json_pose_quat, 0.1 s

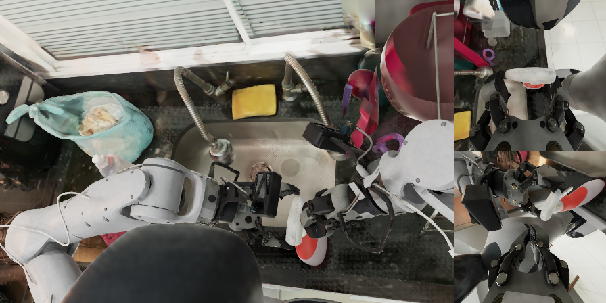R 255 -72 344, -22 78 -59, 14 -57 -81, 0. L 270 -36 258, -3 -81 -58, -100 5 -1, 87. Camera 146 -180 978, 31 35 -88, 12 -94 -33
{"right": {"position": [0.255, -0.072, 0.344], "rotation": [0.448, -0.884, -0.114, 0.066], "gripper": 0.000}, "left": {"position": [0.270, -0.036, 0.258], "rotation": [0.328, 0.612, -0.644, 0.320], "gripper": 0.087}}

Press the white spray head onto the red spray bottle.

{"right": {"position": [0.257, -0.091, 0.377], "rotation": [0.452, -0.883, -0.116, 0.055]}, "left": {"rotation": [0.328, 0.612, -0.644, 0.321], "gripper": 0.060}}
